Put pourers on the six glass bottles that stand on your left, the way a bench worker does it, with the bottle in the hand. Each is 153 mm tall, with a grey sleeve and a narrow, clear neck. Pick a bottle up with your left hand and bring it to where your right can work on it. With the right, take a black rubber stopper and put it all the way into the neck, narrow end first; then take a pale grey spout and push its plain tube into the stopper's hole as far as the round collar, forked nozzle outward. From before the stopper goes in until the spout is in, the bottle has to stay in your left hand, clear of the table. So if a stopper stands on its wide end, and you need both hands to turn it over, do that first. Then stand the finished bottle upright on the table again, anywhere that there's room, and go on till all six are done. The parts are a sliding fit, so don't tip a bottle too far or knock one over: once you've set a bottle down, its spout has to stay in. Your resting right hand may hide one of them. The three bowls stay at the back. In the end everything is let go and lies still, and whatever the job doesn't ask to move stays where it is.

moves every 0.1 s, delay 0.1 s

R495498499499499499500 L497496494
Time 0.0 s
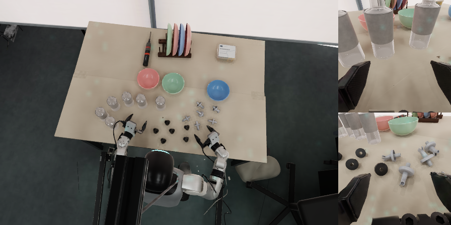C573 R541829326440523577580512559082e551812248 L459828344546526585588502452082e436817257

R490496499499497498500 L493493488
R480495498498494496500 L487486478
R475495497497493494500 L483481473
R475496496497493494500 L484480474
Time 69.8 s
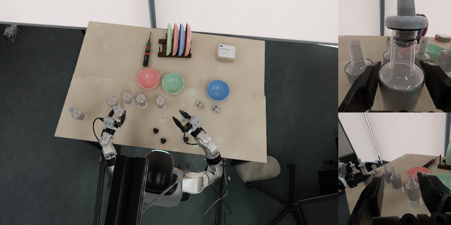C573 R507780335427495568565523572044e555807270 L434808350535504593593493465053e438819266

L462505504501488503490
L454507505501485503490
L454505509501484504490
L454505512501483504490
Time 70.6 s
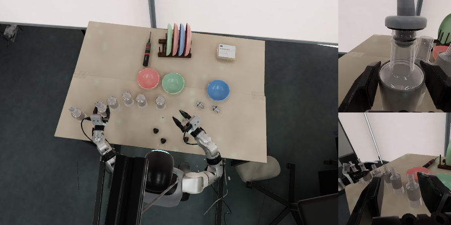C573 R507780335427495568565523572044e555807270 L409812358504503600600497496053e436817273

L477503514499490503490
L483504512500492503490
L487502513500493504490
L487500514500494504490
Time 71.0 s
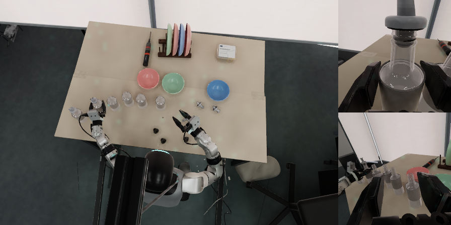C573 R507780335427495568565523572044e555807270 L402814364492503600600497508053e436815280

L489500512500495504490
L491500508500496503490
L494501504500498503490
L495501502501498504490
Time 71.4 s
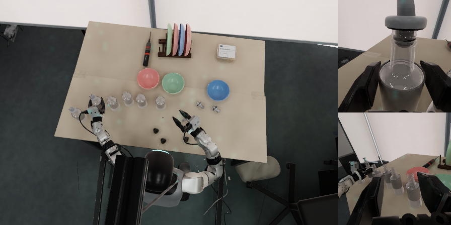C573 R507780335427495568565523572044e555807270 L400816367487504599599498513053e436813285

L495501503501499504490
L496500503501499503490
L497501502500499503490
L497503500
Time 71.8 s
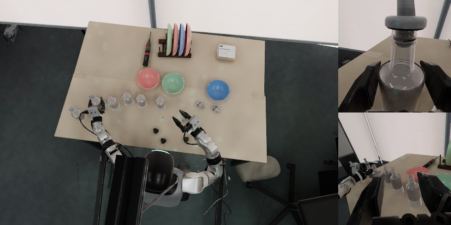C573 R507780335427495568565523572044e555807270 L399817368486502599599499514053e436813286

L497502500
L498502500
L498502500
L498502500
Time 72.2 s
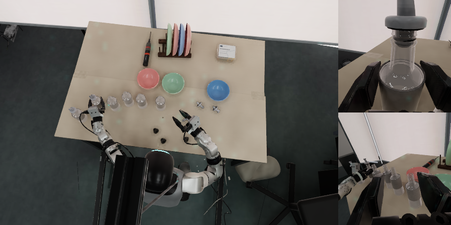C573 R507780335427495568565523572044e555807270 L399817368485501599599499515053e436813286

L498502500
L498502499
L498501499
L498501499
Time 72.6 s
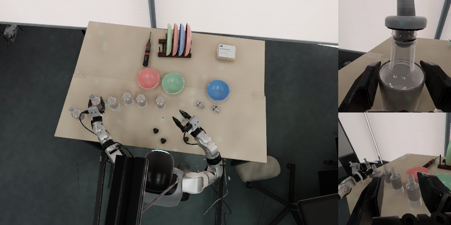C573 R507780335427495568565523572044e555807270 L398817368485501599599500515053e435812286

hold
hold
hold
hold
R499507497500500499500 L500501500500500500520
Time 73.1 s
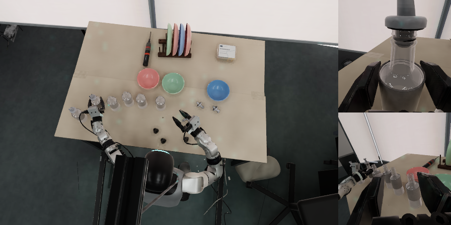C573 R507780335427495568565523572044e555807270 L398817368485502599599501515053e435812286

R497513494500500497500 L500501500500500500520
R493523488500500493500 L501499495501501500514
R489529484501500490500 L502498490
R490525486501499492500 L503496491
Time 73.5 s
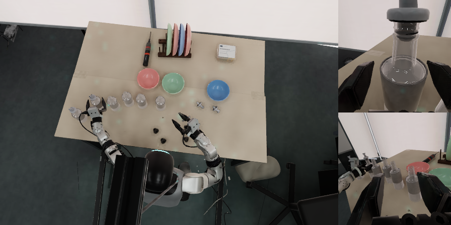C573 R506787332427500568566522571044e555808266 L398819367485504599599502515072e435813285

R489524486501499492500 L505494486
R489528485501499491500 L505493479
R488532483501499490500 L506492475
R488532483502499489500 L509487476503502499500
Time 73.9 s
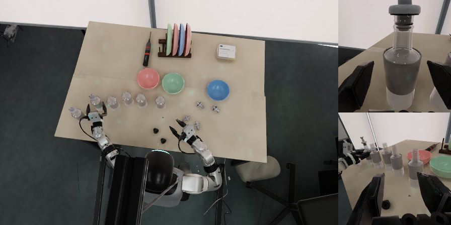C573 R503798327427509568568516571044e554810258 L399819360485504599599502515072e436816278

R487532482501499489500 L513485477502504499500
R487531482501499490500 L515484479502505499500
R487532482501499490500 L520487486502509499500
R487533482501499489500 L525491492502511499500
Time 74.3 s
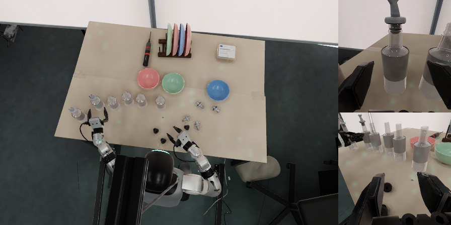C573 R499810321428518567569508572044e553811251 L403816352490504599599502510072e438819270

R487532482501499490500 L527494495501512499500
R491520488501499493500 L519497498501508499500
R492516489501499495500 L516501501501508499500
R492516489501499495500 L516505503501508498500
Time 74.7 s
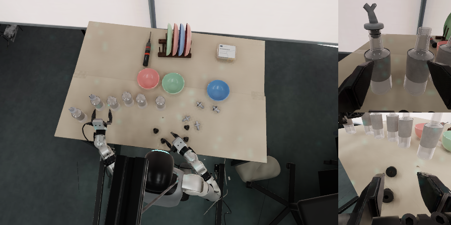C573 R496820316430526567569501572044e552811246 L411814351501503600600502499072e438819267

R492518489500499495500 L516507503501508498500
R492515490501499495500 L513506503501506499500
R493512491500499497500 L511504502501505499500
R493508493500499498500 L508503502501504499500
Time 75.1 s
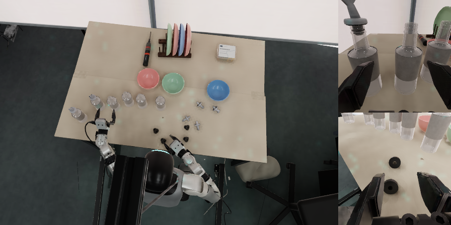C573 R495827313432531567569496572044e551811245 L416816352510503599599501490072e438819267

R494505494 L507502502500503499500
R494505494501499499500 L506502502500503499500
R494506494501499499500 L505502502501503499500
R494506493500499498500 L505502503501503499500
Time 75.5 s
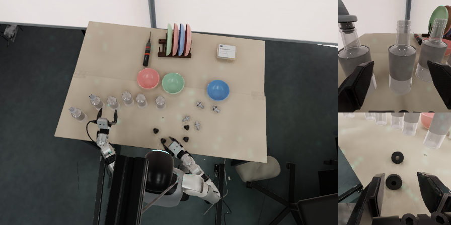C573 R494829312433533567569494572044e551811244 L418817353514503599599501486072e438819267

R494505493 L504501502
R495503495 L503500501
R495500496
R496499497
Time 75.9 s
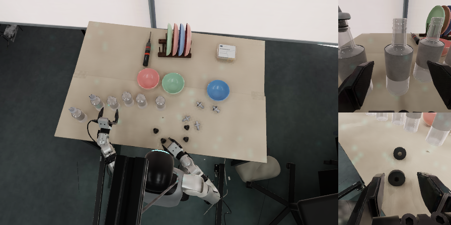C573 R493832311434535566569493572044e551812243 L420818354516503599599501483072e439819268

R496498497
R496498497
R496498497
R496498497
R497498498
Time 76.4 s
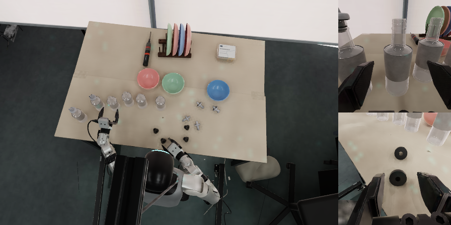C573 R493832310433534566568493573044e550812243 L420817354517503599599501483072e439819268

R499498499
hold
hold
hold
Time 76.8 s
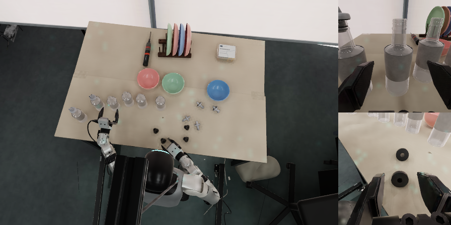C573 R492831310433534566568493573044e550812243 L420817354516503599599501484072e439819268

hold
R500502501499501500500 L500500503
R499505502498502500500 L500500505
R497509503496503501500 L500501511
R496514504494503501500 L501501517
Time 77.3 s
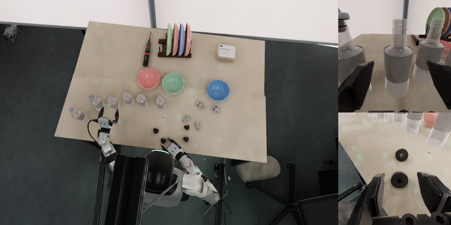C573 R492831310434534567569494572044e549812243 L420817355516502599599499484072e439819270

R496514504495503501500 L503501521499501501493
R497513503496502500500 L503503520498501501493
R497511502497501500500 L503503517
R498507501 L502503512
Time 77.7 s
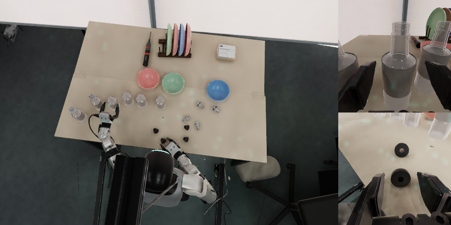C573 R491835312436536567572498570044e547814244 L421817362518502598598499482066e438818275

R498506501 L501502510
R497505501 L501501509
R497505502 L502500509
R498504502 L502500509
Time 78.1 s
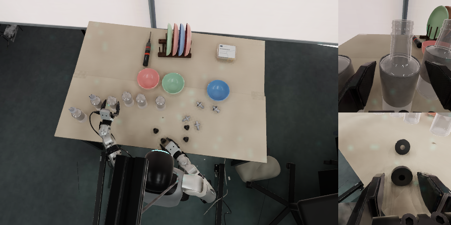C573 R490837312436537567572499569044e546815245 L421818365518503598598499482066e438817279

R498503501 L501499508
R498504501 L501499507
R498504501 L501499507
R498503501500500500472 L501499505500500502477
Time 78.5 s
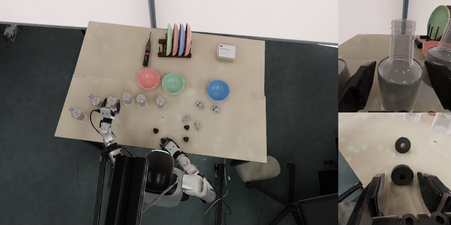C573 R490839313436537567572499569044e546815245 L422818368518503598598499482066e438816281

R498501501500500500472 L501499503500500502477
R499500501500500500485 L501498502501500502487
R499501501500499500490 L501498502501501501490
R499501500500499500490 L501498501500501501490
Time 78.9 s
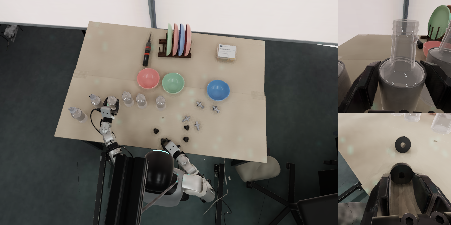C573 R490839313436537567572499569028e546815245 L422818369517503598598499483053e438816282

R499501500500500500490 L501499501500500501490
hold
hold
hold
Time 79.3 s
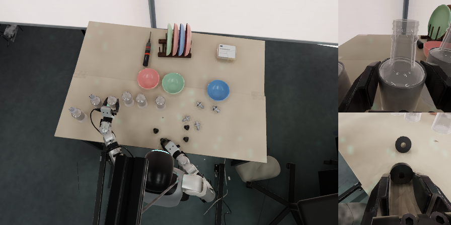C573 R490839313436537567572499570027e546815245 L422818369517503598598500483053e438816282

hold
hold
hold
hold
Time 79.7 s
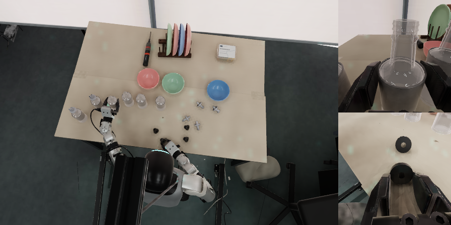C573 R490839313436537567572499570027e546815246 L422818369517503598598500483053e438816282

R500495500 L500495499
R500490500 L501491498
R502478505499499500490 L506485491500502504490
R505468511 L511481485501503507490
R508464515498497501490 L519484480501505511490
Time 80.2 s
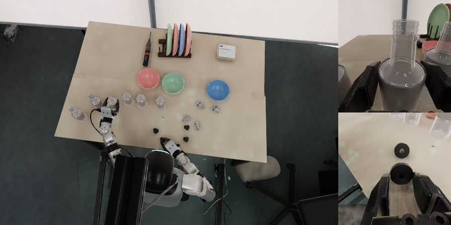C573 R490834314436537567572498570027e546815247 L423816367518505598598503482053e438817279

R510465516496495501490 L525487480501505512490
R510468516496495500490 L525491481501505513490
R510469516494493500490 L528492485502504513490
R511469517493492500490 L530494487502504514490
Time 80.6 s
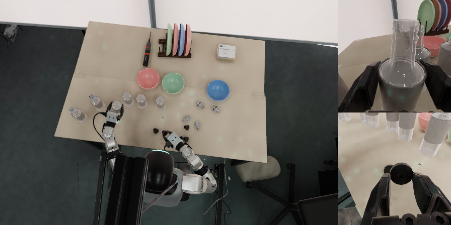C573 R493822321433539563568499573027e549814258 L431813360523508597595517476053e438818272

R512469518493491500490 L532496488501505514490
R515471518491490500490 L533498489500505514490
R516471519491489500490 L536499491500505514490
R514472519491490501490 L534499492500504514490
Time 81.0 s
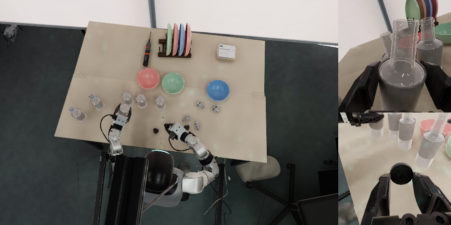C573 R496810328426543551558503581027e552808273 L443811356528511595589533470053e439819267

R515474519491489501490 L535499492501504515490
R515474520491487502490 L537500492500504515490
R514477519492489502490 L533501493500504513490
R512481517493490501490 L533501494500504514490
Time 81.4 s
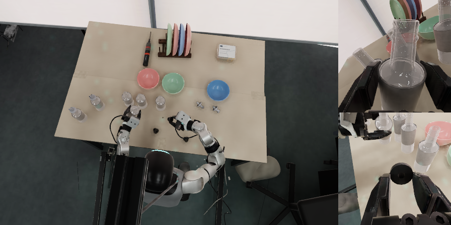C573 R501801334419548534544512589027e556795284 L456811353532517593580548464053e440820266

R512484516493489501490 L535500494501504516490
R511486514495491500490 L532499495501504514490
R506491511496494501490 L532499494500503514490
R502493507498496501490 L531499495500503514490
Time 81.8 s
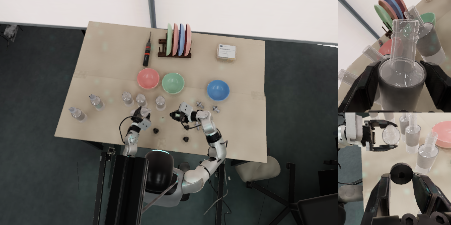C573 R503798338415550518532521593027e555786290 L469811351535522591568561459053e441820268

R500492506499497501490 L528499495500503514490
R499492505 L523499496500502512490
R498493505 L518499498500501510490
R498493505 L514498499500501508490
